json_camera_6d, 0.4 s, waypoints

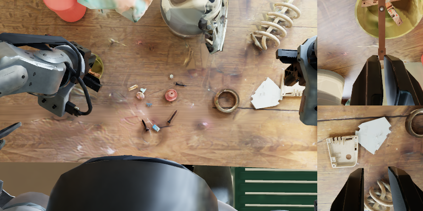R 220 -41 564, -1 24 97, -100 -9 2, 19. L -126 -88 635, 19 -25 95, -87 -49 4, 4. Camera 705, -1 -4 -100
{"right": {"position": [0.220, -0.041, 0.564], "rotation": [-0.093, 0.968, -0.235, -0.996, -0.092, 0.016], "gripper": 0.019}, "left": {"position": [-0.126, -0.088, 0.635], "rotation": [-0.451, 0.837, 0.311, -0.873, -0.486, 0.042], "gripper": 0.004}}

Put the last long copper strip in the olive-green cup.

{"right": {"position": [0.220, -0.041, 0.564], "rotation": [-0.094, 0.967, -0.236, -0.996, -0.093, 0.014], "gripper": 0.018}, "left": {"position": [-0.130, -0.086, 0.663], "rotation": [-0.488, 0.809, 0.326, -0.851, -0.525, 0.029], "gripper": 0.000}}
